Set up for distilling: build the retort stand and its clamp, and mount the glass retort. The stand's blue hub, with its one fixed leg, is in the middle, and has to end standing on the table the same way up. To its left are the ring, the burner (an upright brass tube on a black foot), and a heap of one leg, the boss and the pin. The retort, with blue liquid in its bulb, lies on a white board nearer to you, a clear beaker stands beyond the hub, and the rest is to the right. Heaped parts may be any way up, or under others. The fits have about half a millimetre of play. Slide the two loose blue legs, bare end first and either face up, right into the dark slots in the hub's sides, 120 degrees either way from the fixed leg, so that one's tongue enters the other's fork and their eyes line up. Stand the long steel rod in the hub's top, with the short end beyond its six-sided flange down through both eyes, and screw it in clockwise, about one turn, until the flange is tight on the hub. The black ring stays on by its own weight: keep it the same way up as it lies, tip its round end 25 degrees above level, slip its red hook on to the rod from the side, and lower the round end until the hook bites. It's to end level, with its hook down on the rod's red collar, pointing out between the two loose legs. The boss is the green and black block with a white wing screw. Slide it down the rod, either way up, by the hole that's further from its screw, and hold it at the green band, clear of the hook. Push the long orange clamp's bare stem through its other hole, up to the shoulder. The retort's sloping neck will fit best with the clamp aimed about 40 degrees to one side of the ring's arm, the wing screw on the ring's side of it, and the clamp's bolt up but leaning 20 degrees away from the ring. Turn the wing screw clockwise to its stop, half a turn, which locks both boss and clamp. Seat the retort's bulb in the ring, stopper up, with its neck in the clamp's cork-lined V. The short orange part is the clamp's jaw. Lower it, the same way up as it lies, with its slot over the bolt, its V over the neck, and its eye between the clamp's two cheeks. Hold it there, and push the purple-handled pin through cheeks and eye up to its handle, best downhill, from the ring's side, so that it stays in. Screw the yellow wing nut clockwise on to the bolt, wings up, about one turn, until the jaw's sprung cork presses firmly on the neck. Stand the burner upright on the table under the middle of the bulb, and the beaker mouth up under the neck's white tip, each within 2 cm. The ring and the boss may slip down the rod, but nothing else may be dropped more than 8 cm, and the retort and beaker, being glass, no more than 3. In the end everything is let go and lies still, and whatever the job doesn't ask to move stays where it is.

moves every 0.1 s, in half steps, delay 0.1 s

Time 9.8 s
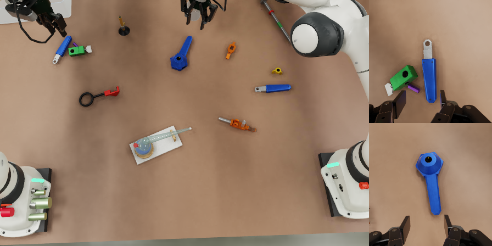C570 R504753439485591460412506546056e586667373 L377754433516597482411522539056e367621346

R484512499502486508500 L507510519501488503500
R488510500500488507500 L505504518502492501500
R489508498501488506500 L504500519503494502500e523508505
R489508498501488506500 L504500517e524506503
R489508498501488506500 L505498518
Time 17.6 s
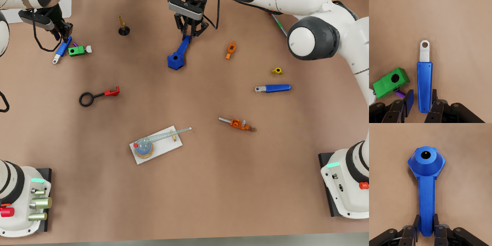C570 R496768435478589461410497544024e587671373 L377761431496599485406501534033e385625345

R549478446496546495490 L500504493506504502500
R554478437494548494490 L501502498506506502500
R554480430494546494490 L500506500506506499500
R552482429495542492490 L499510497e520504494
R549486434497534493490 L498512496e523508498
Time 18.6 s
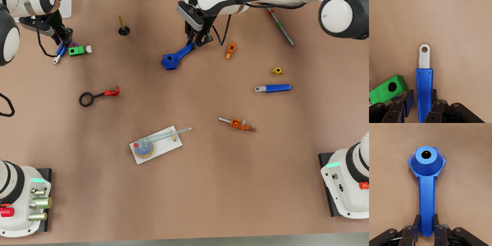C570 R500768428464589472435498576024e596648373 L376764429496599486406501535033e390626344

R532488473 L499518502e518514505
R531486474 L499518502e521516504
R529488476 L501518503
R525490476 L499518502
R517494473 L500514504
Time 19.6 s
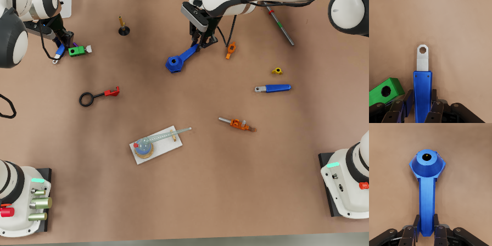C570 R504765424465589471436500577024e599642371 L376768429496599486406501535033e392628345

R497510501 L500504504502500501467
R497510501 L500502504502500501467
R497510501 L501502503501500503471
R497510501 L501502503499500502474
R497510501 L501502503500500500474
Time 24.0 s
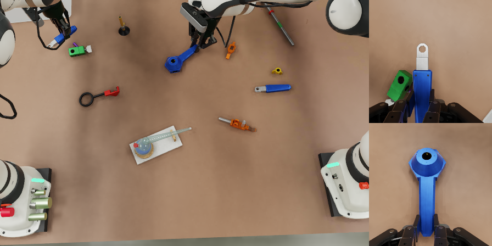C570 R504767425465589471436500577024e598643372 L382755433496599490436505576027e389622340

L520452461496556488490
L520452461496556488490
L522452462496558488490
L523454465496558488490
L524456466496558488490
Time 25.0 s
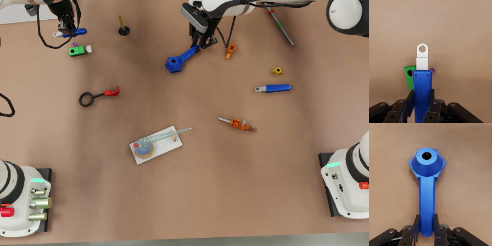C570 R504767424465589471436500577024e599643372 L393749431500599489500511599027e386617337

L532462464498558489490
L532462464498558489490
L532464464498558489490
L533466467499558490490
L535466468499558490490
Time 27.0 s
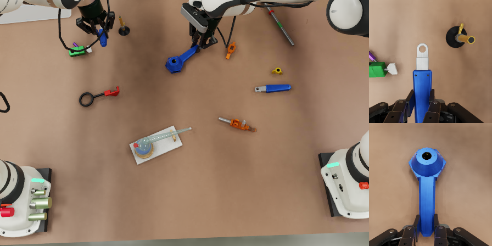C570 R504767424466589471436500577024e599643372 L421747424506599486598497520027e385616336

L534476491507560493490
L533478493507560493490
L535482494507558493490
L532486494507558493490
L531488496509558494490
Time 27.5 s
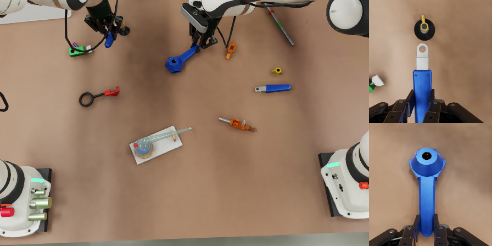C570 R504767424466589471436500577024e599643372 L428746423507599487598491485027e385617336

L531490496508560495490
L528490497508560495490
L528490497509560494490
L527492498509558494490
L523494498509558494490
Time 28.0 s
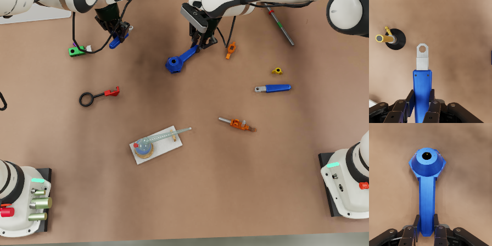C570 R504767424466589471436500577024e599643372 L435748422508599487585487449027e386618338

L523494498509558494490
L523496498509560494490
L520496498510560495490
L520498498510560495490
L518500497510558495490
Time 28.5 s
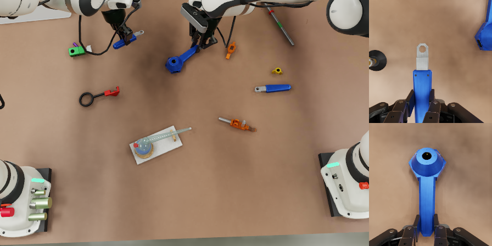C570 R504767424466589471436500577024e599643372 L441750422509599489562485423027e386620340

L518500497510558495490
L515502498510558495490
L514504500510560495490
L513504499512560496490
L515512498512560496490
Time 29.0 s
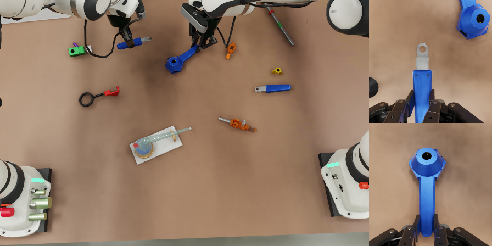C570 R504767424466589471436500577024e599643372 L444754421511599490532487406027e386622342

L520518498513558494490
L521522497513558494490
L521522497513558494490
L521520497512560496490
L520516498512560496490
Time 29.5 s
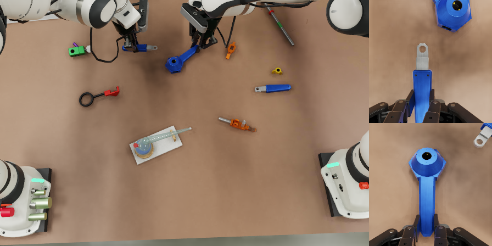C570 R504767424466589471436500577024e599643372 L449760421513599493498493400027e386626346

L520514498512556496490
L520512498512552496490
L514504497509540496490
L514500497507526500490
L511496498506516502490
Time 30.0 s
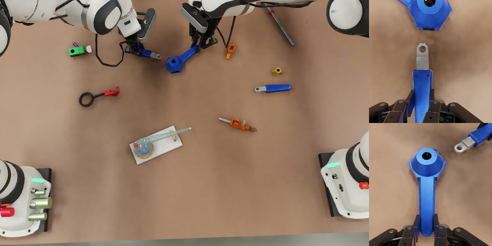C570 R504767424466589471436500577024e599643372 L452766420514599494470498405027e386630350

L512496496505510503490
L513496494503508502490
L513496494503508502490
L513496494505508503490
L510494495505508503490
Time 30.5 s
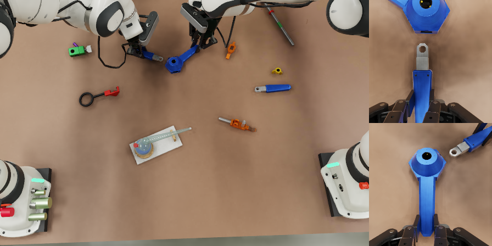C570 R504767424466589471436500577024e599643372 L454768420515599493468499405027e386632351

L509492494505506503490
L508492495505506503490
L506492494503506502490
L506492494503506502490
L506492494503506502490
L505492496503506502490
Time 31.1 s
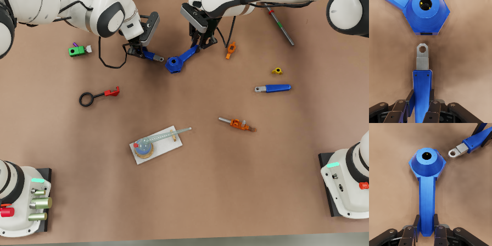C570 R504767424466589471436500577024e599643372 L455768420515599494466499406027e387632351

L502492497
L498492499
L496492500
L493492500
L493492500
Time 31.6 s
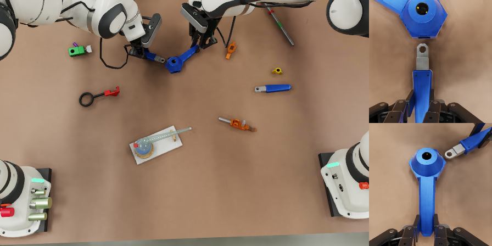C570 R504767424466589471436500577024e599643372 L456768419514599495464500407027e387632351

L493492500
L493494500
L492496497
L492498497
L492500495
L494500494
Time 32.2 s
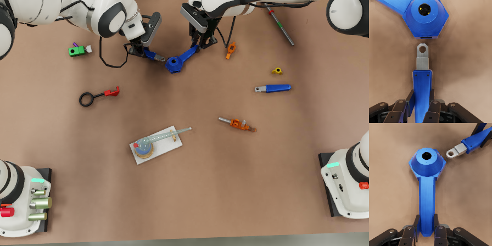C570 R504767424466589471436500577024e599643372 L456767420514599495464501407027e387631350

L494500494
L498500496
hold
hold
hold
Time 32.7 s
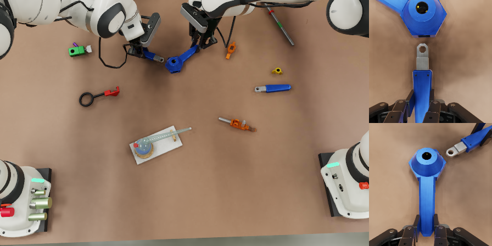C570 R504767424465589471436500577024e599643372 L456767419514599495464501407027e387631350

L501500498
L502502497499498502490
L503502495
L506504494
L507504493
L509504494
L511504493501498503490
L511506493
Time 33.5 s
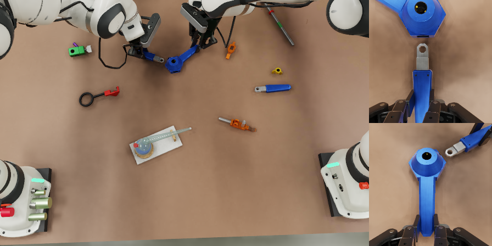C570 R504767424465589471436500577024e599643372 L456768419514599495465500406027e387631350

L513506494
L512506496
L511506498
L510506499
L513506499
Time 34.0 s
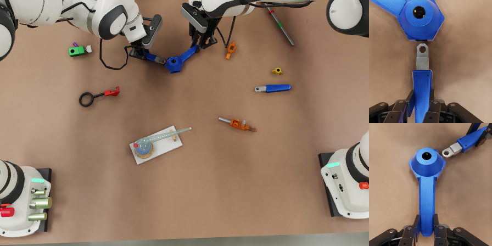C570 R504767424465589471436500577024e599643372 L457768418513599495465500406027e388631350

L515506498
L517506499
L518504497
L514504500
L512504503
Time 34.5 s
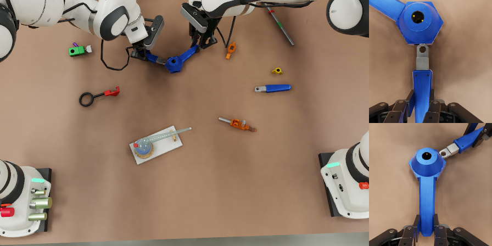C570 R504767424465589471436500577024e599643372 L458768417513599495465500406027e388631350

L510504504
L510504504
L510504504
L510504504
L510504504
L510504504
L510504504
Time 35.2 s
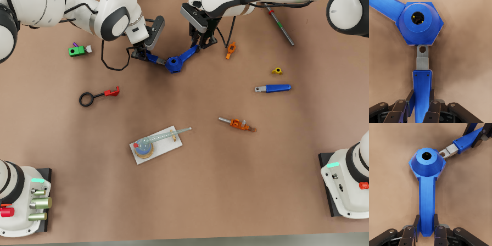C570 R504767424465589471436500577024e599643372 L458768417512599495465500406027e389631349

L507504504
L505504503
L505506503
L503506502
L503506502
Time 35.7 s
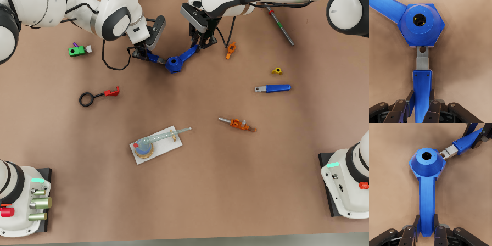C570 R504767424465589471436500577024e599643372 L459768417512599496465500406027e390631349

L502504501
hold
hold
hold
L500500500500500500516
L500500500500500500516
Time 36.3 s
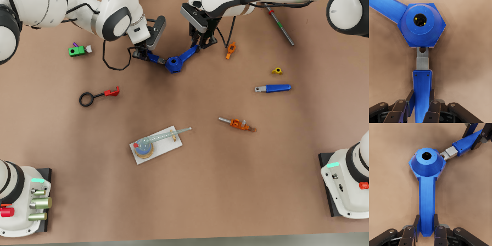C570 R504767424465589471436500577024e599643372 L459768417512599495465500406027e390632350

L500500500500500500516
L500500500500500500508
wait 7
L481500507
L465500514
L447500521501502498500
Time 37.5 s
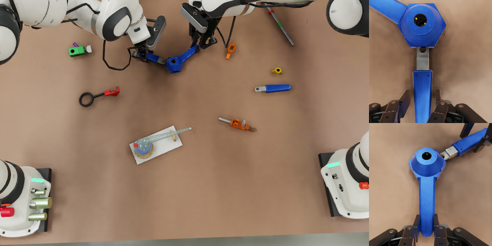C570 R504767424465589471436500577024e599643372 L459768417512599495466500406042e389632350

L436498523
L433498519
L440498512
L452496505499506497500
L467494496499506497500
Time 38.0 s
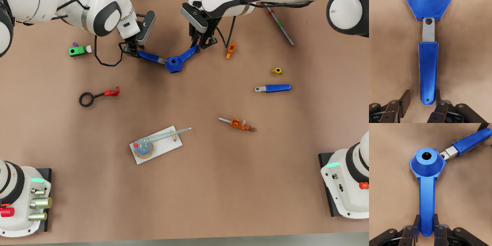C570 R504767424465589471436500577024e599643372 L450769423512599496467500406042e386632351

L474494493499506497500
L475494491
L474494493
L471492493
L470492495
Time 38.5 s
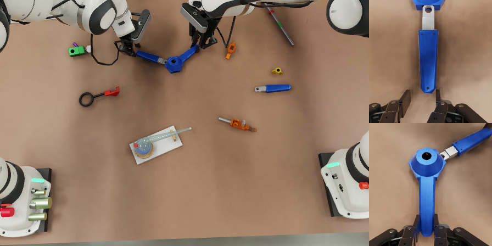C570 R504767424465589471436500577024e599643372 L446769424513599496466500406042e383632352

L471492493
L475492491
L481490488
L487490487
L488490485499504497468
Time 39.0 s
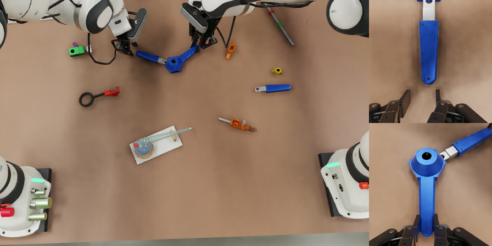C570 R504767424465589471436500577024e599643372 L443769426513599496466500406042e382632353

L488490485499504497468
L488490485499504497471
L487492487499502497482
L492494490499502497492
L499494494
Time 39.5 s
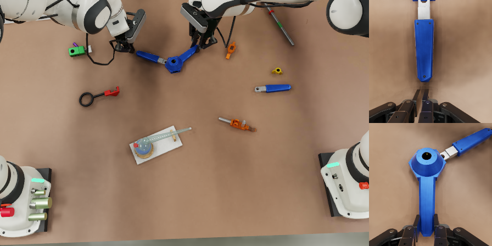C570 R504767424465589471436500577024e599643372 L442769424514599495464500407010e381631352

L502496497
L504498500
L503500502
hold
hold
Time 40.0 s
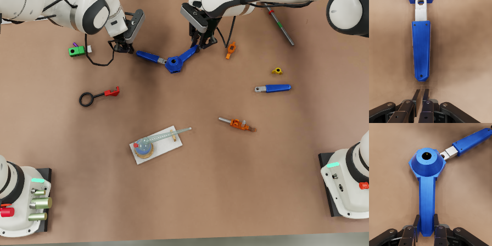C570 R504767424465589471436500577024e599643372 L442768424515599495464501407011e380630351

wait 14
L506504499
L512504496
L518504495
L521502492
L527502491
L528502489
L528502489
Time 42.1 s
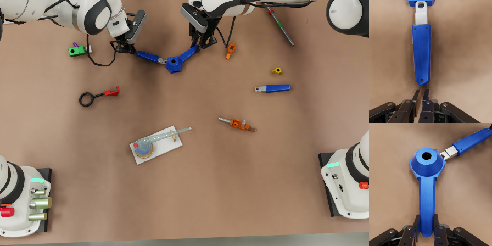C570 R504767424465589471436500577024e599643372 L444768423515599495463501407011e381630352

L528502489
L527502491
L528502489
L528504489
L530504490
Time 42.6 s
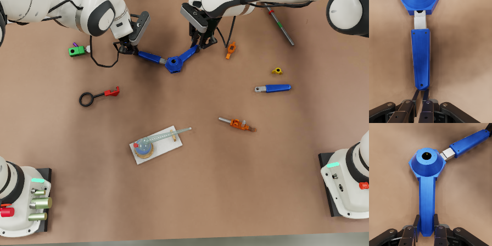C570 R504767424465589471436500577024e599643372 L447769422515599495463501407011e382630352

L530504490
L530504490
L528504489
L528504489
L528504489
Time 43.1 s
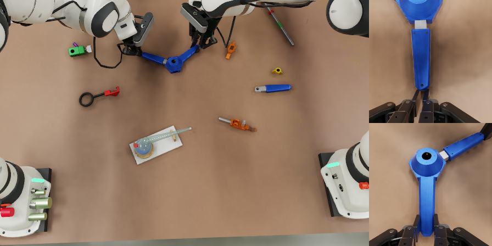C570 R504767424465589471436500577024e599643372 L451769421515599495463501407011e384631351

L528504489
L521504492
L519504493
L519504493
L519504493
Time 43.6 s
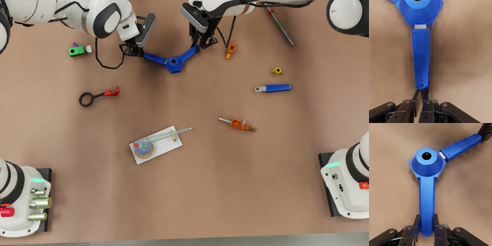C570 R504767424465589471436500577024e599643372 L452769420515599494463500407011e385631351

L518504495
L516504494
R494498501 L513504494
R494498501 L513504494
R494498501 L513504494
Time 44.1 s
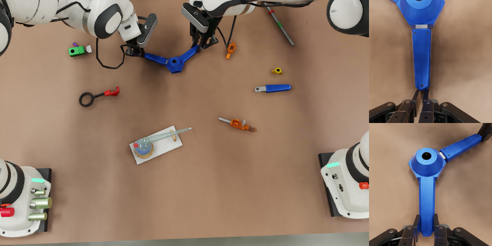C570 R505767424466589470435501576024e599643372 L453769420514599495464500407011e385631351

R494498501 L513504494
R494498501 L513504494
R494498501 L513504494
R494498501 L513504494
R494498501 L513504494
R494498501 L513504494
R494498501 L513504494
R494498501 L510504495501498498500
R494498501 L508504495
R494498501 L511504493
R494498501 L517506492
R494498501 L520506491
R494498501 L524508489
R494498501 L524508489
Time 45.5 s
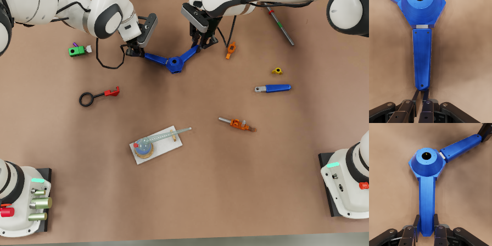C570 R505767424466589470435501576024e599643372 L453769420514599495465500406011e385631351

R494498501 L524508489
R494498501 L524508489
R494498501 L524508489
R494498501 L524508489
R494498501 L524508489
R494498501 L524508489
R494498501 L524508489
R494498501 L524508489
R494498501 L524508489
R494498501 L524508489
R494498501 L524508489
R494498501 L524508489
R494498501 L520508491
R494498501 L515506491
R494498501 L511506493
R494498501 L509506494502498497500
R494498501 L513508491
R494498501 L518508490
R494498501 L524510489
R494498501 L527510487
R494498501 L527510487
R494498501 L527510487
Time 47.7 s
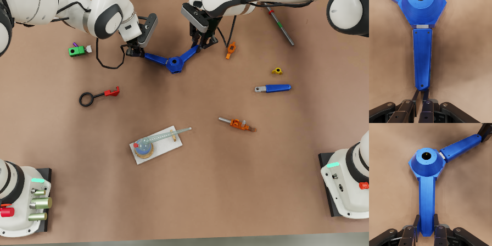C570 R505767424466589470435501576024e599643372 L453769420514599495466500406011e386631351

R494498501 L527510487
R494498501 L527510487
R494498501 L527510487
R494498501 L527510487
R494498501 L527510487
R494498501 L527510487
R494498501 L527510487
R494498501 L527510487
R494498501 L527510487
R494498501 L527510487
R494498501 L527510487
R494498501 L524510489
R494498501 L518510490
R494498501 L513510491
R494498501 L509510494
R494498501 L513510491
R494498501 L518510490
R494498501 L521510490
R494498501 L525512487
R494498501 L530512486
R494498501 L534512484
R494498501 L534512484
R494498501 L534512484503500495500
R494498501 L534512484502500494500
R494498501 L534512484502500494500
R494498501 L534512484502500494500
R494498501 L534512484502500494500
R494498501 L534512484502500494500
R494498501 L534512484502500494500
R494498501 L534512484502500494500
R494498501 L534512484502500494500
R494498501 L534512484502500494500
R494498501 L534512484502500494500
R494498501 L534512484502500494500
R494500501 L527508487502500494500
R494502501 L521504490502500494500
R494502501 L521504490502500494500
R494502501 L515502491502500494500
R494502501 L510498492502500494500
R494502501 L506496494503500492500
R494502501 L509496494503500492500
R494502501 L510496492502500494500
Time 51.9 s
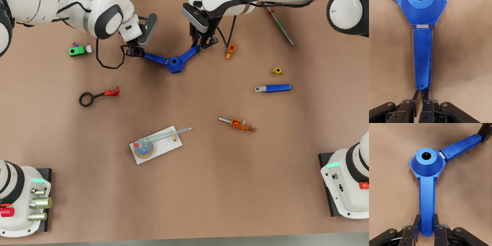C570 R505767424466589470435501576024e599643372 L453769420514599496466501406011e386631351

R494502501 L511496493502500494500
R494502501 L514496492502500494500
R494502501 L515496491502500494500
R494502501 L518496490502500494500
R494502501 L518496490502500494500
R494502501 L518496490502500494500
R494502501 L518496490502500494500
R494502501 L518496490502500494500
R494502501 L518496490502500494500
R494502501 L518496490502500494500
R494502501 L518496490502500494500
R494502501 L518496490502500494500
R494502501 L518496490502500494500
R494502501 L518496490502500494500
R494502501 L518496490502500494500
R494502501 L518496490502500494500
R494502501 L518496490502500494500
R497500501 L511496493
R500498500 L506494494499500497500
L500494496
L496494500498500499500
R500498500502502501522 L496494500
R500498500502502501522 L497492498
R500498500502502501522 L497492498
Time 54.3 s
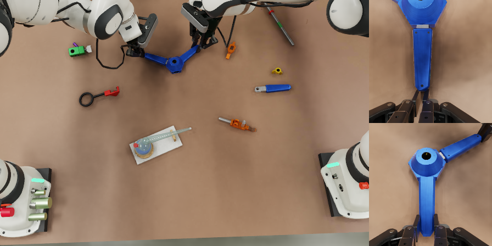C570 R504766425465589471436500577028e599643372 L453769420514599496466501406011e386631351

R509502496499500497513 L494494498
R521508497 L493494500
R524510496 L490494501
R524510496 L490494501
R519508493 L490494501
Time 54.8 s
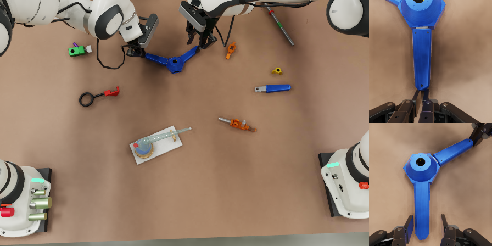C570 R503766425464589473437499578046e598643372 L454769420514599496466501406011e386631351

R513506491 L490494501
R507502493 L492496497
R503498495 L495496497
R502498497 L497496493
L497498493
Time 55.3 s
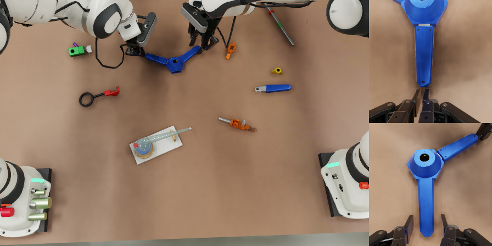C570 R504767425466589471437501578046e599643372 L453768420515599496467501406011e385631351

L497498493
L496498495
L495498497
L495498497
L497498498
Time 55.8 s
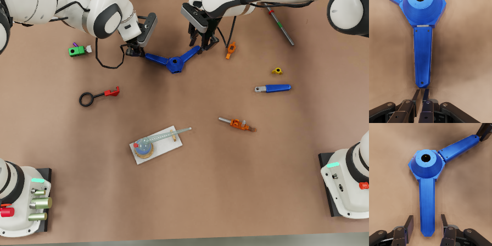C570 R505766424466589471436500577046e599642372 L453768420514599495466500406011e385631351

L497498498
hold
hold
hold
hold
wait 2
